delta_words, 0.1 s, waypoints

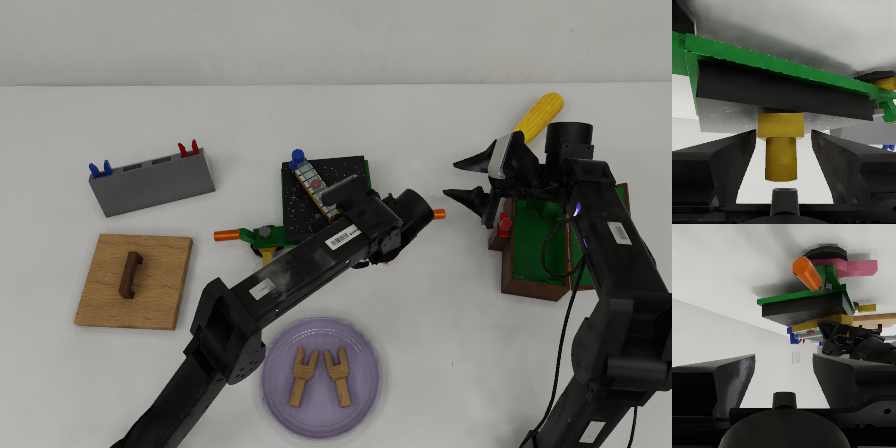R 185 734 472, -83 44 35, -39 0 -92, 54. L -23 804 453, -44 60 67, -84 -1 -54, 53. Camera 885, -2 88 47, 100 2 0

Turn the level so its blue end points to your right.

R right 0 tipaway 0 open 1 L left 1 down 6 away 7 cw 1 tipright 1 close 40
